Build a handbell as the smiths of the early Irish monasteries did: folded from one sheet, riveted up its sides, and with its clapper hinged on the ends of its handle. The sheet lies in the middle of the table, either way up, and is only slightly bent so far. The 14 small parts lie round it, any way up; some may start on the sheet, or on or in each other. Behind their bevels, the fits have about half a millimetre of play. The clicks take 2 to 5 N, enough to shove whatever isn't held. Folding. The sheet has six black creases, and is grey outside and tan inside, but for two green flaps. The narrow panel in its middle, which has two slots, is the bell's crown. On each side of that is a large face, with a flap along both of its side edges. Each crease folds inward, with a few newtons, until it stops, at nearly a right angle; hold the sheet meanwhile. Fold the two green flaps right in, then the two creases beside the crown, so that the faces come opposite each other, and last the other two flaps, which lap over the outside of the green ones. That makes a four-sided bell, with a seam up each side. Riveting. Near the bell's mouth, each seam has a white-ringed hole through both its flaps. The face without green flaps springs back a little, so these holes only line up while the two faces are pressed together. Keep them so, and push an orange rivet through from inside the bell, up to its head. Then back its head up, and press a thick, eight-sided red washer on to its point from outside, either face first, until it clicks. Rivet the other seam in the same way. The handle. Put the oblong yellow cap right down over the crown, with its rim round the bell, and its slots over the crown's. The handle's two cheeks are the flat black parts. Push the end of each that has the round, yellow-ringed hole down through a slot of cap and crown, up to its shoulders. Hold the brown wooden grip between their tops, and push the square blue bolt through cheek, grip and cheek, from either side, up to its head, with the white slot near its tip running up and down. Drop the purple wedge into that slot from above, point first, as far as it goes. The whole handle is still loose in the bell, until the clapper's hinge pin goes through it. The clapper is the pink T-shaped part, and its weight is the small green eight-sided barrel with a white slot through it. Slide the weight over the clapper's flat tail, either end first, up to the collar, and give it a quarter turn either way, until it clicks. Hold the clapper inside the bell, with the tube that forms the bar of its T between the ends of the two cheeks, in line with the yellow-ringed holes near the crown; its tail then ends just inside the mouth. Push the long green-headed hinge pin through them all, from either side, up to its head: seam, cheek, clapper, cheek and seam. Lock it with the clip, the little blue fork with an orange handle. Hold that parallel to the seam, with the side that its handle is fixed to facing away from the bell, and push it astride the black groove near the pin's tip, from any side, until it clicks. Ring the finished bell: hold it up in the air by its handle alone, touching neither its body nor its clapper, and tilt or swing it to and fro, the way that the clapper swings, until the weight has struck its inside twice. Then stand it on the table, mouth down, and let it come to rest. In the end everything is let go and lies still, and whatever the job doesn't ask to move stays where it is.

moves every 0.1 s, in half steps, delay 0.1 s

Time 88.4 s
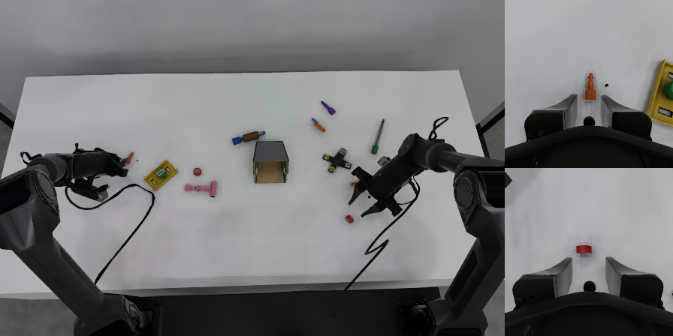C568 R564731315467590472435500576035 L404730351522588543591497459026

R494508480492498502500
R494508480492498502500
R495506482493498500500
R495504485
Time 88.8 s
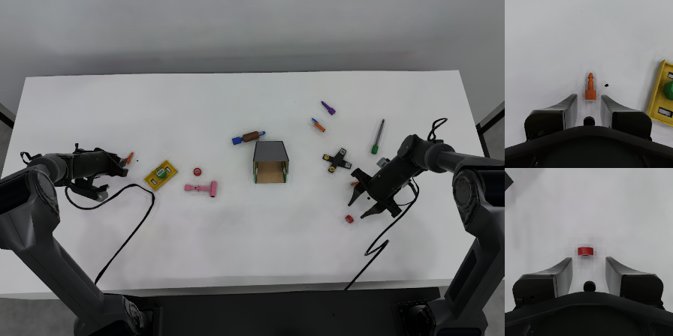C568 R564732313467590470435501576035 L404730351522588543591497459026

R497500491
R499500494
hold
hold
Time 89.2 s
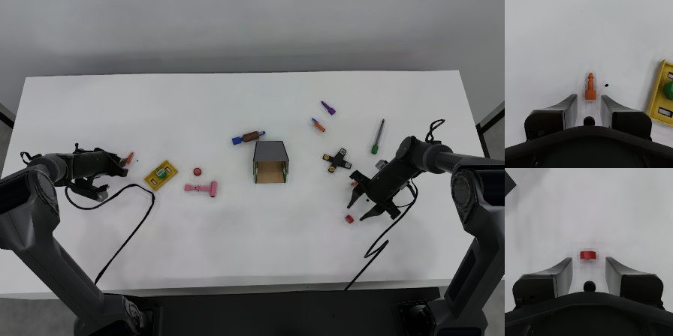C568 R563732312467589469434502575035 L404730351522588543591497459026

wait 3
R494520494500504500500 L507522504499498502500
R489540488497506501500 L512542510
R488548490 L509548513
R489544498 L509544513
R493530503506502499500 L504530512
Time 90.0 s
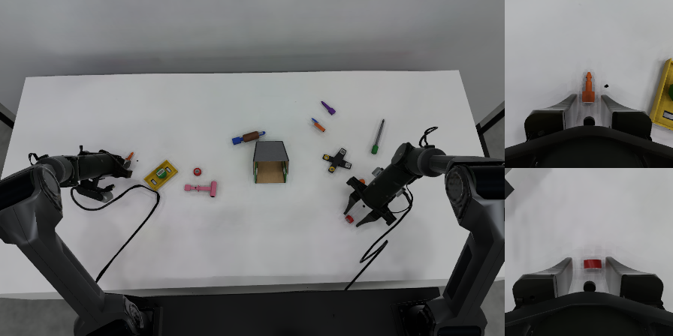C568 R561737309466588466436505577035 L406735352522588543591496460026

R496522507507500500500 L502522511
R498514506 L500514507
R500508507 L500508504
R500506507 L500506500
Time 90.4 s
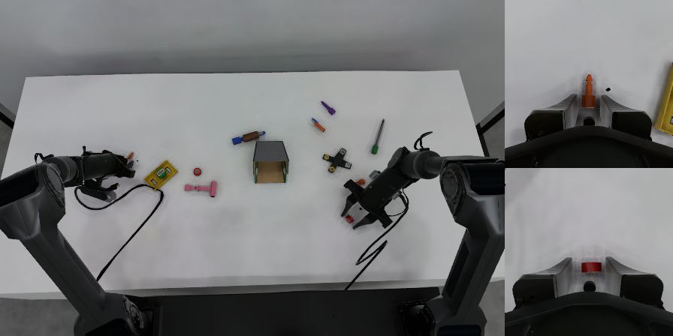C568 R560740309466588467436504577035 L406738353522587543591497460026

R501504506 L500506500
R503504507504500498464 L500506500499500502474
R503504507504500498464 L500506500499500502474
R501504506503500499480 L503506499499500502486
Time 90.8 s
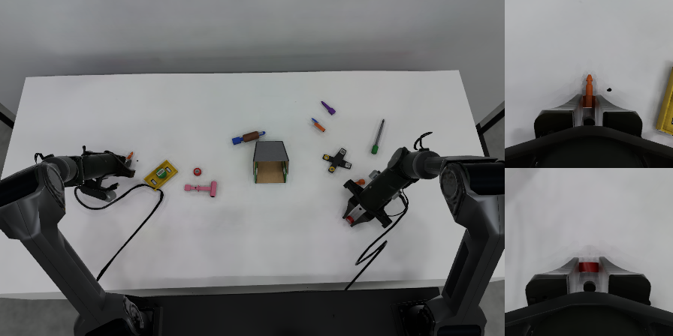C568 R560741309466588467436504577020 L406738353522587543591497460014

R501504506503500499480 L501506498499500502486
R502504504503500499480 L501506498499500502486
R502502504 L501506498
L501504498
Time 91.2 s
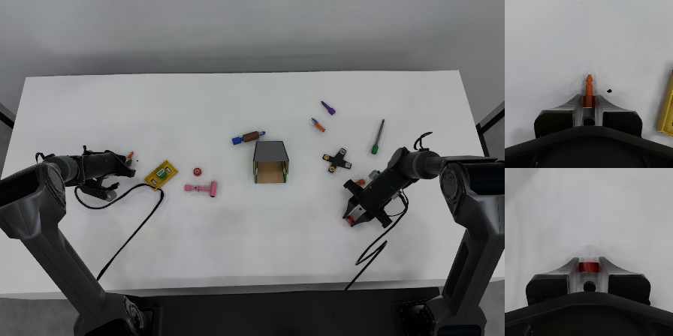C568 R560741309466588468436503577020 L406738354521588543591498460014

L502504497
L502504497
R502480501 L502482497
R502456501 L502458497
R496434509501502498490 L502440516504502500490
R491418513498504499490 L500426538509504504490
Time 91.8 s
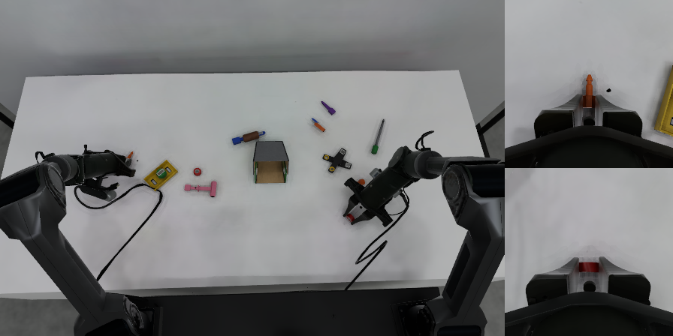C568 R561737311466590471437501578020 L406736354520588542591499460014

R477424528498510499490 L504428564517508504490
R466436549499516497490 L505434581522508507490
R458446561500518496490 L505438584525510506490
R453450562500520496490 L508442584525510506490
